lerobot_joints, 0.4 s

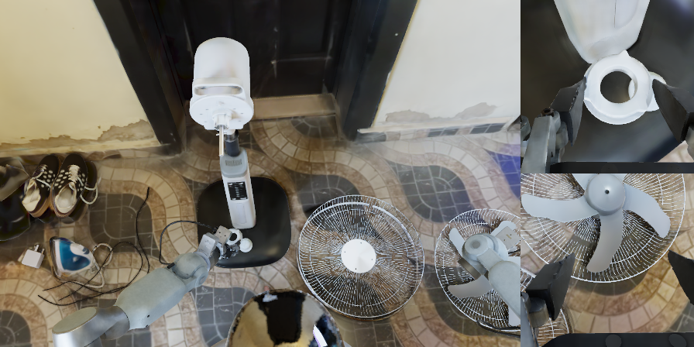R joints -92 7 30 99 133 -7 63, 292 -639 282, 5 -46 -89, -84 -50 21, 78. L joints 27 -50 49 -77 -58 13 -10, 495 116 105, 53 -36 -76, -57 -82 0, 57. Camera 45 19 1564, 43 -1 -91, -7 -100 -2
{"right_j1.pos": -91.8, "right_j2.pos": 6.7, "right_j3.pos": 30.2, "right_j4.pos": 99.0, "right_j5.pos": 133.3, "right_j6.pos": -6.9, "right_j7.pos": 63.1, "right_grip.pos": 85, "left_j1.pos": 26.8, "left_j2.pos": -49.7, "left_j3.pos": 49.2, "left_j4.pos": -77.0, "left_j5.pos": -57.9, "left_j6.pos": 12.6, "left_j7.pos": -9.7, "left_grip.pos": 61}

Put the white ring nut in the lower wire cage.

{"right_j1.pos": -91.8, "right_j2.pos": 6.7, "right_j3.pos": 30.2, "right_j4.pos": 99.0, "right_j5.pos": 133.3, "right_j6.pos": -6.9, "right_j7.pos": 63.1, "right_grip.pos": 85, "left_j1.pos": 27.7, "left_j2.pos": -53.6, "left_j3.pos": 50.5, "left_j4.pos": -80.2, "left_j5.pos": -56.8, "left_j6.pos": 14.9, "left_j7.pos": -14.8, "left_grip.pos": 17}
